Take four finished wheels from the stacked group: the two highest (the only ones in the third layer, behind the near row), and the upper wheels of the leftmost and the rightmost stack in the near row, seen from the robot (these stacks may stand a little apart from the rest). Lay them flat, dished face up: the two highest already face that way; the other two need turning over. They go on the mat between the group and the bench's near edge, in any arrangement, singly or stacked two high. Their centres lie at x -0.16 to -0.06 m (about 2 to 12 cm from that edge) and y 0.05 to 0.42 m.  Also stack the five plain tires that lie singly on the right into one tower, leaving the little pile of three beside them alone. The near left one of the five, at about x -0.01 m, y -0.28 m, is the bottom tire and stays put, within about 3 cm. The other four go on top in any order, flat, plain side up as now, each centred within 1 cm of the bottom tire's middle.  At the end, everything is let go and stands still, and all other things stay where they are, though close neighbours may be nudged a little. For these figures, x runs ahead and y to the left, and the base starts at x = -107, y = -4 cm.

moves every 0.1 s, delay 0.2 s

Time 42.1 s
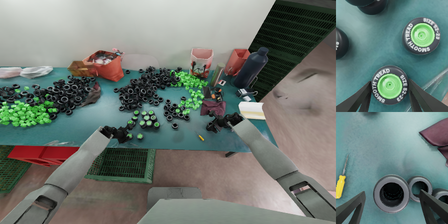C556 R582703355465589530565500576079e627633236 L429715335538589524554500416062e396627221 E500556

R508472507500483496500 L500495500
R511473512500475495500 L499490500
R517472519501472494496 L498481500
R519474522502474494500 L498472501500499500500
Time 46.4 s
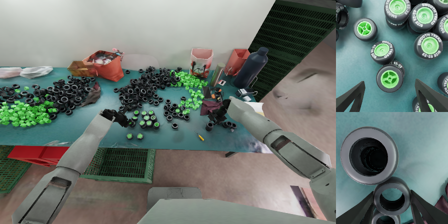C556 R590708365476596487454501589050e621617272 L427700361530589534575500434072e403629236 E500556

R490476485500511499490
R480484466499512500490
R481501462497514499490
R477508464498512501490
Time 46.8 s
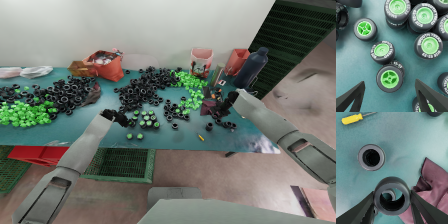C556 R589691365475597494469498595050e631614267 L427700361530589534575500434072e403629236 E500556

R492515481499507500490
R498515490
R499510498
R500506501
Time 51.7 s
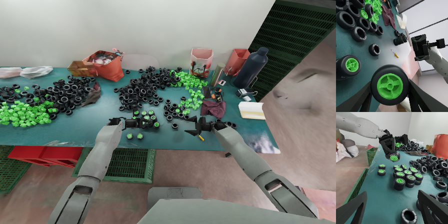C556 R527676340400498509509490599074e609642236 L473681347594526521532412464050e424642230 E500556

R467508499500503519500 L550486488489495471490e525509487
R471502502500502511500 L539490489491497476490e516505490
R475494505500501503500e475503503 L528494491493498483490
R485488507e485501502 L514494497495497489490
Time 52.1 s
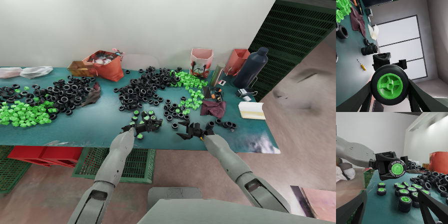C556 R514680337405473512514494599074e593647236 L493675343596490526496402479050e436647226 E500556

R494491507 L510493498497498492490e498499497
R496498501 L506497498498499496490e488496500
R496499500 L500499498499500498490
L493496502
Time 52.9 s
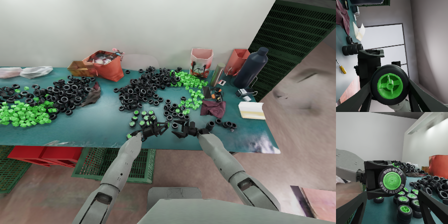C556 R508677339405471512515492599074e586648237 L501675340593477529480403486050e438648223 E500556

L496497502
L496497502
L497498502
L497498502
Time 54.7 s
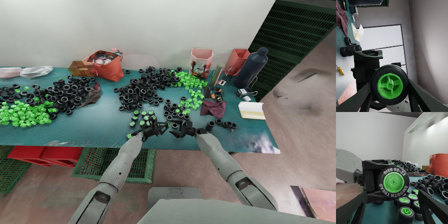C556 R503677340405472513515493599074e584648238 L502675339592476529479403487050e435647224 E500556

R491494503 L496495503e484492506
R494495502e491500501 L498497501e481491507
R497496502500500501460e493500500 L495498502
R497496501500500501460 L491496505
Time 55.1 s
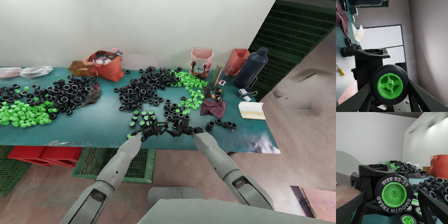C556 R498675340405472512515493599074e581648239 L502675339592476530479403487050e430645226 E500556

R499498500500500501460 L495495503
R501498500500500500460 L497496501
R501498500500500500460 L497497501
R501498501500500500460 L498497501
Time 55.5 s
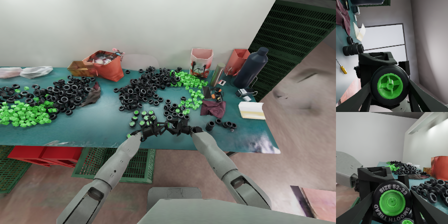C556 R497674341405471512515493599050e580648239 L501675340593477529481403486050e427644227 E500556

L498496501
L498496501
L498496501
L498497501
L498497501500500500528
L497497501500500500528
L497497501500500499524
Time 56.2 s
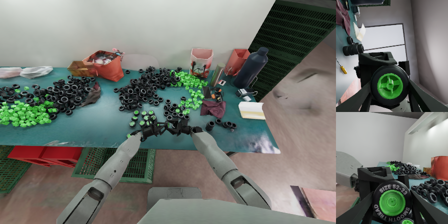C556 R497674341405471512515493599050e580648239 L501675340593477529481403486050e427644227 E500556

L497497501500499499506e483491507
R506498499 L492498500e477488508
R511497498 L483500499
R512504495498501491490 L468500499
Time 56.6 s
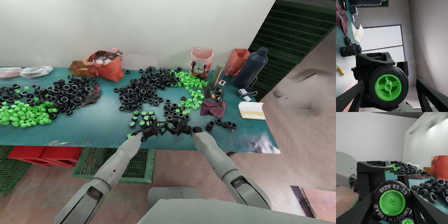C556 R497674341405471512515493599050e580648238 L502675339592475530478403487075e425643228 E500556

R512513492496501482490 L464503494
R503522489495501475490 L450499489e463481495
R493528490494501471490e521499487 L436495487e453474492
R485527490493501470490e513498492 L425487487e448469489
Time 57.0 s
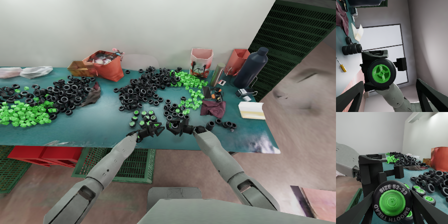C556 R500677340402488515515494599050e587648235 L492674338592475530478403485075e416639228 E500556

R479522491493501472490 L422481489
R480522492494501472490 L439481491
R483523495494501471490 L456486492
R484521500495501470490 L474490494e477480500
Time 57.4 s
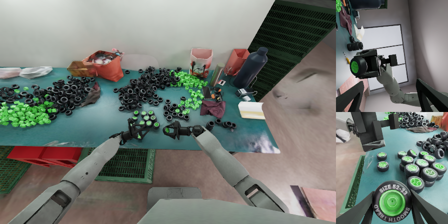C556 R494690335406532515516499599050e592648233 L465671333592476531480403485075e400630224 E500556

R484519503495502471490 L485493495e481482503
R485519504495502471490 L490494498
R482520502495501471490 L490490504
R485516503496501478490 L494491503
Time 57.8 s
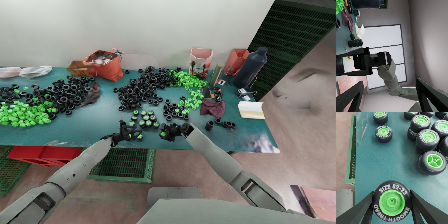C556 R489703333430571512518501598050e590646239 L457670329593477530480403488075e392623223 E500556

R490512506497501484490 L498495501e492490507
R497510506499501492490 L498496501e491489508
R502511505 L496495503
R503508502 L495492505
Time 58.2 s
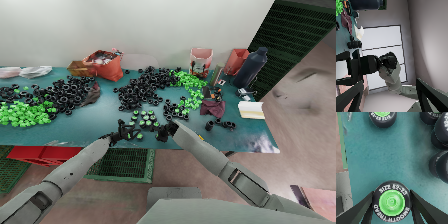C556 R483710332453588508519501598050e581645248 L456669329592477531480403487075e390621224 E500556

R501506499 L497494503
R500502498 L498497501e495493505
L498497501e495493504
L497495502
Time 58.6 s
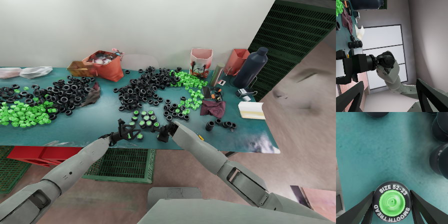C556 R485714333455589509520501598050e580644249 L455668330592477530480403487075e389620225 E500556

L496494503
L497496501
L498496501
L498496501
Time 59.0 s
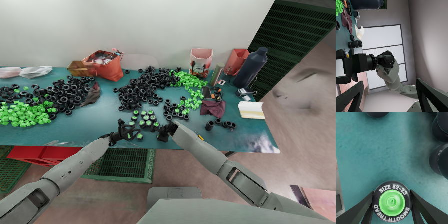C556 R485714333455589509520501598050e580644249 L455668330592477530480403487075e388619226 E500556

L498497501
L499497501
L500498501
L500498501
L500498501
L499498501
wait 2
R500503501
R500507500
R500507500
R500505499
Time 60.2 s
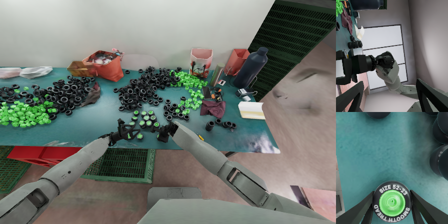C556 R484714333455589509520500598050e580644249 L455667330592477530480403487075e388619226 E500556

R499501499500500500531
R499499500500500500531
R499499500499500500527
R499499500499500500507
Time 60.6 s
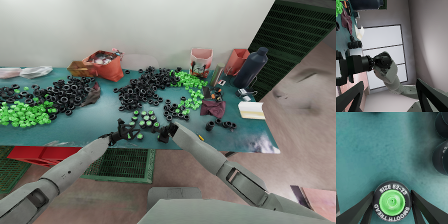C556 R485716333455589509520500598063e580645249 L455667330592477530480403486075e388619226 E500556

R499494500
R499490499
R500481501
R500473502e503499499
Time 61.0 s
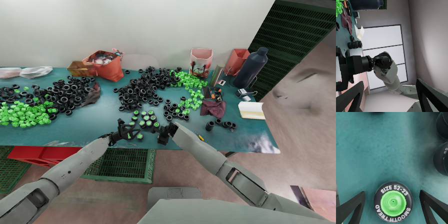C556 R484715333455589508520501598079e580645249 L455667330592477530480403486075e388619226 E500556

R498468518e496495511
R493465534
R489469546501502500493
R484469554502502500493
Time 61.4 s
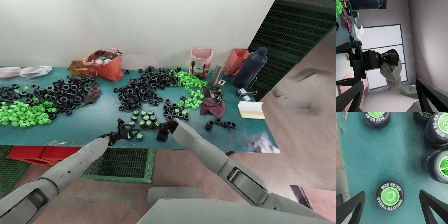C556 R484706336455589507519502598079e579644251 L455667330592477530480403486075e388619226 E500556

R485480545
R489491535
R493502518
R496508506
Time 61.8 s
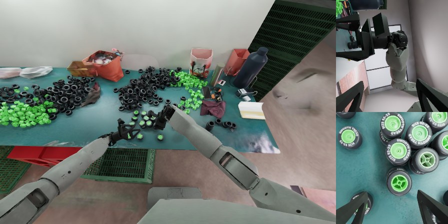C556 R479697354455589510522500598072e571638264 L455667330592477530480403486075e388619226 E500556

R499507500
R500504500e494501497
Re495501497
hold
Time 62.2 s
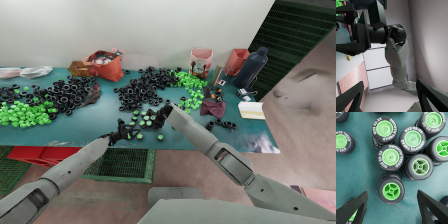C556 R478699357455589510521500598072e567636267 L455667330592477530480403486075e388619226 E500556

R497500497
R498500498
hold
hold
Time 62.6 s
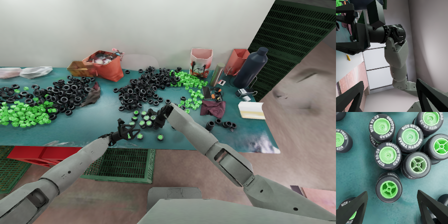C556 R478700358455589510522500598072e567636266 L455667330592477530480403486075e388618226 E500556

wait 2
R500506498
R500513496
R499518495
R499520496
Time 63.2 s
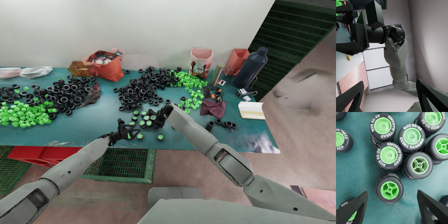C556 R478701358455589510521500598072e566637266 L455667330592477530480403486075e388618226 E500556

R499515498 Le495492506
R499511500 Le494491507
R500507501500501500460 L499498501
R498503501500500500460 L498496503
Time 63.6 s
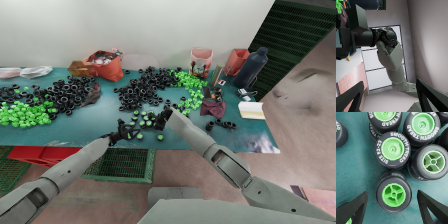C556 R478709356456589509521501598072e564637265 L455667330592476531479403487075e387618226 E500556

R499500501500500500460 L500499500
R500499501500500500460
R500499501501500500460
R500499501501500500460
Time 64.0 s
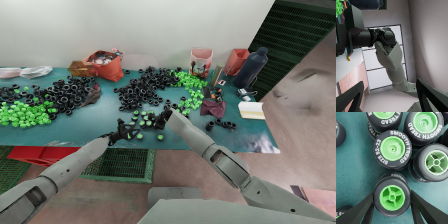C556 R478710356455589509522501598050e563637264 L454667330592477530480403486075e386616227 E500556

R500493501 L504502500
R501487501 L507504500
R501479500502500507490 L513506501
R503475500503500513490 L519508502e508505509
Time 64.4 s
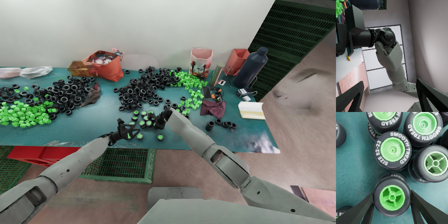C556 R477709356455589509521500598050e564637264 L455667330592477531480403486075e387617228 E500556

R512476495505499521490 L525511502e511507510
R518479491506499525490 L527511504
R522483485506499528490 L528509507501500500500
R521484482506498528490 L529510505
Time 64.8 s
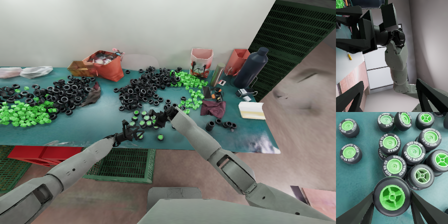C556 R476696356434574513519500598050e570641258 L462671330593477530480403487075e389619230 E500556

R519482482506498528490 L530510505
R518481482506498528490 L531512503
R519480484507498528490 L531509504
R518480483507498528490 L532506505
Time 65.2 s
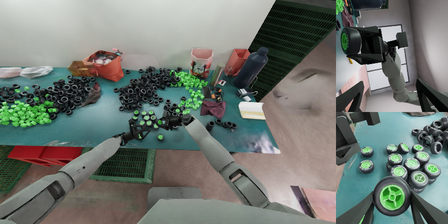C556 R485688350410540516517498599050e579646245 L471675333592477530480403485075e395624232 E500556

R519482484506498528490 L530500506
R519483484506498529490 L528496507
R513485487505499523490 L522495506
R508488491504500518490 L517494505
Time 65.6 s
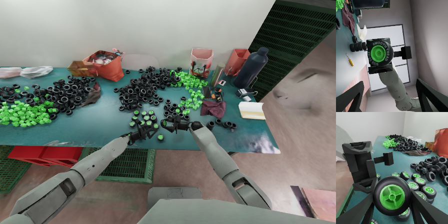C556 R493678344401497514514495599050e579648238 L482678335593478530481403486075e401628235 E500556

R505490494503499512490 L513495504
R502493497501500508490 L509496502
R503496500501500504490 L506497501
R503496501 L504498501
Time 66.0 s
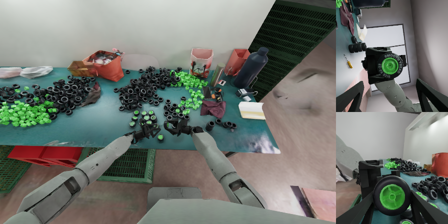C556 R497674340404474512514494599050e575649236 L487677337593478530481403486075e403629236 E500556

R501497501 L504498500
R500498501 L504498500
R500498502 L503498500
R500498502 L503498500
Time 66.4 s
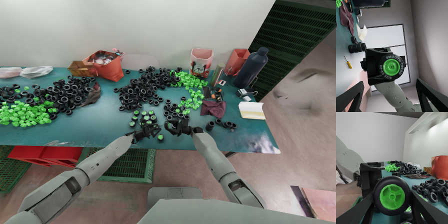C556 R498674340405471512514493599050e575649236 L488677337593478530481403486075e404629236 E500556

R500497502 L503498500
R500497501 L502499500
R500497501
R500498501
R500498502
R500498502
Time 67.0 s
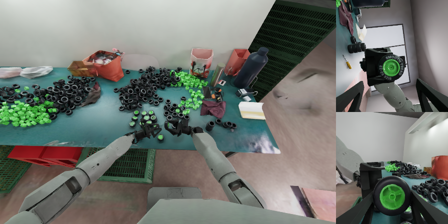C556 R498674340405471512514493599050e575649236 L489677337593477530481403486075e404629236 E500556

R500497502
R500497501
R501498501
R501498501 L505497502
R500498502 L509496503
R501498502 L514494505
R501498502 L518493505
R500498501 L520492506
R500497501 L520492506
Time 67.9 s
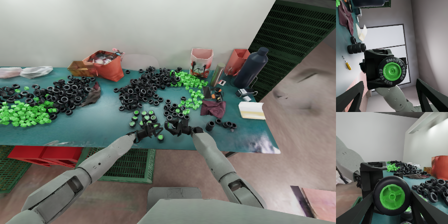C556 R498674340405471512514493599050e575649236 L492676338593478530482403486075e405630237 E500556

R500497502 L516493505
R501498502 L513494505
R501498502 L508496503
R500498501 L505496502
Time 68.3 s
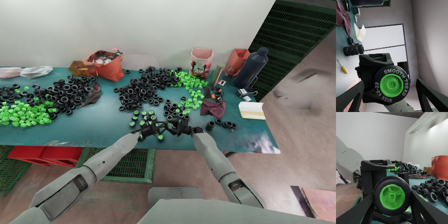C556 R498674340405471512514493599050e575649236 L499674340593478530481403486075e408632239 E500556

R500498501 L502497501500500500460
R500498502 L500498501500500500460
R501497502 L499498501500500500460
R500497501 L499499501500500500460
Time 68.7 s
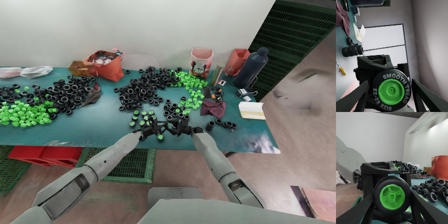C556 R498674340405471512514493599050e575649236 L501673341593477530481403486056e409632239 E500556

R500498501 L499499501500500500460
R500498502 L500499501500500500460
R500497501 L500498501
R500497501
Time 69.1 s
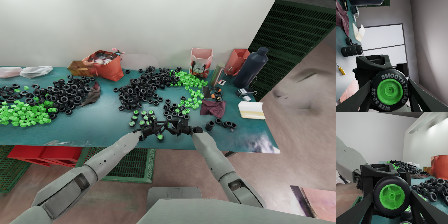C556 R498674340405471512514493599050e575649236 L501673341593477530481403486050e409632239 E500556

R500498501
R500498501
R500498501500500501527
R500498501500500501527
R500497501500500501524
R500497502500500500505
R506499501 L495501500
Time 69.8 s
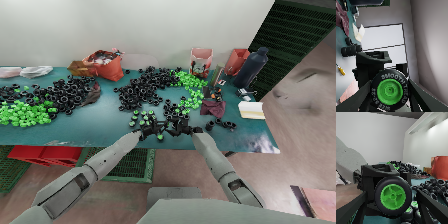C556 R498673340405471512514493599073e575649236 L501673341593477530481403486050e409632240 E500556

R512501500 L489502502
R525502500499501498500 L484504501503502508490
R535503499498502495500 L479508501506503517490
R552503504495504487500 L472511501509503525490
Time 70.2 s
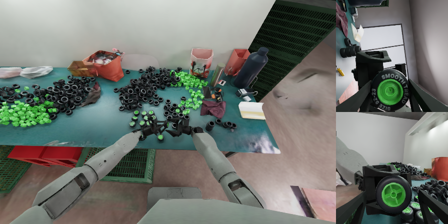C556 R499673340405470511514493599075e576649235 L500673341593477529481403485050e408631240 E500556

R540502505496504488500 L478504501507502516490
R548497509495504486500 L479505499507503517490
R557498515492505481495 L481514495508504524490
R566497517491506478495 L478519492510505529490
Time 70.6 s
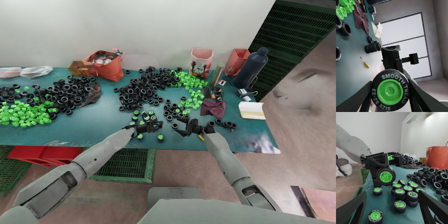C556 R516674342403485518518497598075e589648231 L491677342597501525507403476050e400625241 E500556

R575501521492507476494 L471516496511504528490
R575504520491507476500 L471516496511504528490
R570505520491506477500 L475516494511505528490
R569505522491506477500 L478518492511505528490
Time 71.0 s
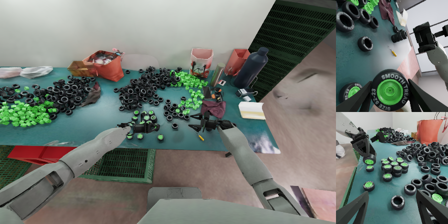C556 R540675349405516526527503596068e606644230 L483686340591535522541417463050e392618240 E500556

R567505525492506477495 L479519492510505528490e490490494
R568506525492506477495 L480519493510505528490e493493494
R568511525492507477500 L482521492510505527490
R569515525492507477500 L484524489509505527490
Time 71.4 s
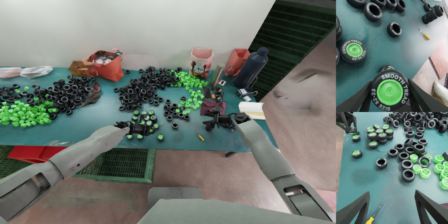C556 R565680356417548528535506593064e621637234 L474694339571566524567447449050e386612240 E500556

R564522524492507477500 L485525491509505528490
R561527524491507477500 L488524494510505528490
R545528519493506481500 L494521498508503520490
R529526515495505485500 L504519497504503511490
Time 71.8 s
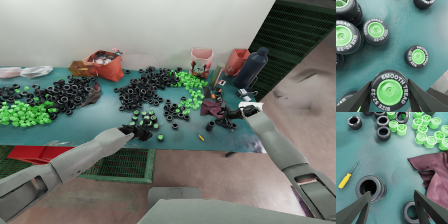C556 R591690364441576527545504589063e629629243 L466705335540586531578485440050e386612239 E500556

R514521509497504490500 L504516497501502504490
R504520505497503493500 L500514499
R501515503498501496500 L497509500
R500510503 L497505501
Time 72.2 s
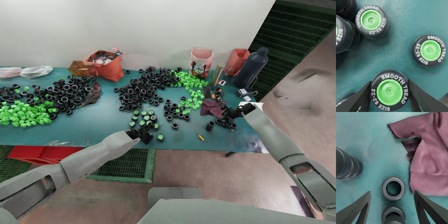C556 R603701368459588524551500586063e628627250 L468712334529589534577500436050e389615240 E500556

R500504505 L499502499
R501502504
R501501503
R502500503
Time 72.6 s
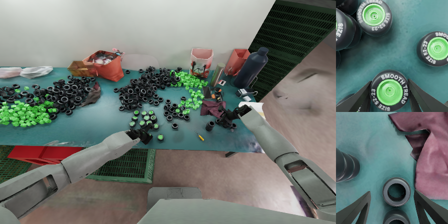C556 R602707368460589523552501586063e626628252 L466714335528589535577500436050e390616240 E500556

R500499503
R500497504
R500496504
R501497503
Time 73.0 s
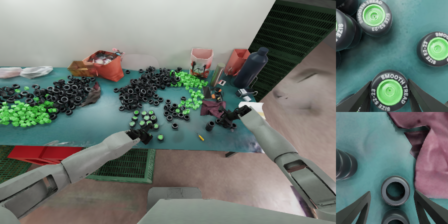C556 R603708368461589523552501585063e625628252 L466714335528589535577501436050e390616240 E500556

R500497503
R500497503
R500497503
R501497503
R501497503
R500497502
R500497502
R500498502
R501498502
R501498502
R500497502
R500497502
R500498502
R501498501
R500497502
R501500502 L500503500
R501503503 L500507500
R501507504 L500507500
R500509504 L501505499
R499509503 L500502500500500500531
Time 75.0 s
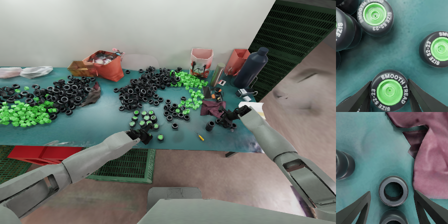C556 R603709369461589523552501585063e624628253 L466715335528589535577501436050e390616241 E500556

R499509502 L500500500500500500531
R500508502 L500499499500500500527
R500507502 L499500499500499501508
R500503502501500500460 L498494500
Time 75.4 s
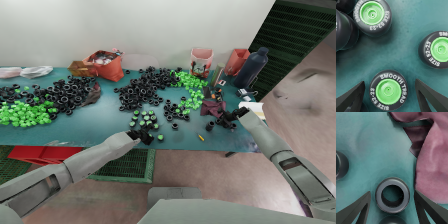C556 R603714369461589523552501585063e622629254 L467716335529589535577500436076e391617241 E500556

R499500503501500500460 L499489499
R501499502500500500460 L496479497
R501498502500500500460 L495468498
R500498502500500500460 L480458492
